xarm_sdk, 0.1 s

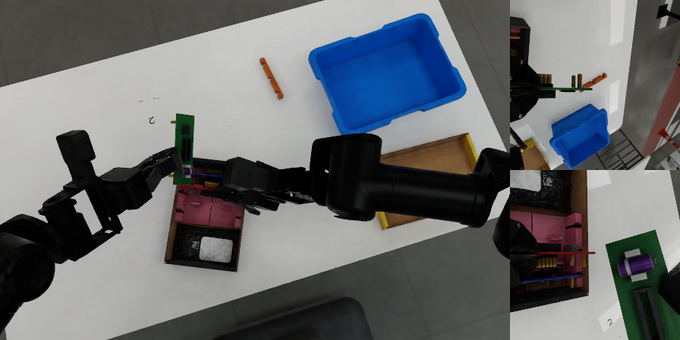R 401 45 102, 28 61 -74, 91 -41 0, 3. L 467 119 217, 43 -71 -55, -42 -70 58, 3. Camera 209 37 1024, 23 -7 -97, -29 -96 0
right.set_servo_cartesian([400.9, 45.4, 102.0, 179.7, -42.1, 65.8])
right.set_gripper_position(27)
left.set_servo_cartesian([467.3, 119.1, 216.8, 133.5, -36.8, 1.5])
left.set_gripper_position(27)

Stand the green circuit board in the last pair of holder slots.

right.set_servo_cartesian([398.9, 48.5, 96.2, 179.9, -42.3, 65.9])
right.set_gripper_position(0)
left.set_servo_cartesian([467.3, 119.3, 216.7, 133.6, -36.8, 1.5])
left.set_gripper_position(0)
